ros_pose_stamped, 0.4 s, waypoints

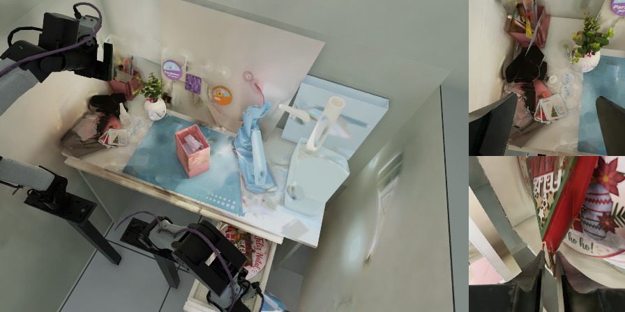R 61 -386 -60, 80 -8 -60, -57 19 -80, 11. L 340 151 308, 81 7 -58, 8 -100 0, 87. Camera -215 -409 958, 54 10 -84, 33 -94 9
right_pose: {position: {x: 0.0613, y: -0.3862, z: -0.0602}, orientation: {x: -0.552, y: 0.703, z: -0.313, w: 0.322}}
right_gripper: {position: 0.0112}
left_pose: {position: {x: 0.3402, y: 0.1507, z: 0.3081}, orientation: {x: -0.888, y: -0.035, z: -0.458, w: 0.019}}
left_gripper: {position: 0.0866}

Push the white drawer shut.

right_pose: {position: {x: 0.0606, y: -0.4012, z: -0.0830}, orientation: {x: -0.631, y: 0.707, z: -0.277, w: 0.157}}
right_gripper: {position: 0.0204}
left_pose: {position: {x: 0.3399, y: 0.1508, z: 0.3078}, orientation: {x: -0.888, y: -0.035, z: -0.458, w: 0.019}}
left_gripper: {position: 0.0870}
